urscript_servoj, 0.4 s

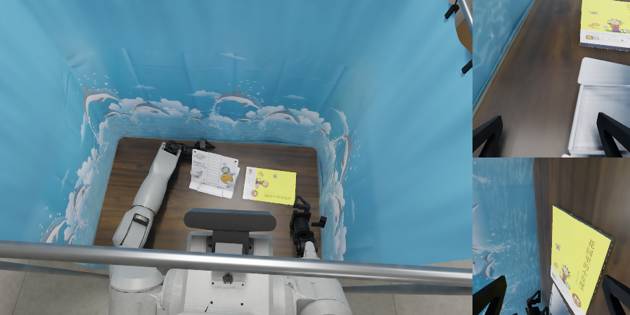R joints 43 -8 -6 131 -102 0 -26, 367 -265 107, 89 3 -46, -46 2 -89, 89. L joints 22 26 -25 -66 7 -3 72, 620 120 33, 8 -90 -44, -100 -9 0, 89. Camera 22 -13 1310, 42 1 -91, 4 -100 1
servoj([0.7451, -0.1468, -0.0977, 2.2890, -1.7782, -0.0014, -0.4486]) # right
rq_move(3) # right
servoj([0.3835, 0.4472, -0.4324, -1.1505, 0.1172, -0.0487, 1.2491]) # left
rq_move(2) # left

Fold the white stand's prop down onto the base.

rq_move(0) # right
servoj([0.3768, 0.4405, -0.4381, -1.1049, 0.1058, -0.0857, 1.2408]) # left
